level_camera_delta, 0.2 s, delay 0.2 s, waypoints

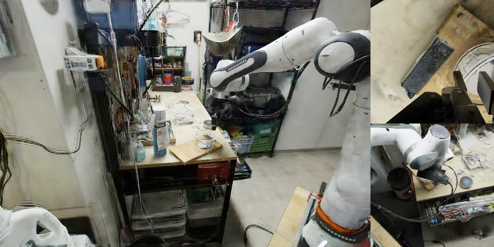R 161 446 863, -10 99 -6, -34 -9 -94, 20. Camera 560, 0 44 90, 100 -1 0

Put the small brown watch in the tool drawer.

R479495484498512494500
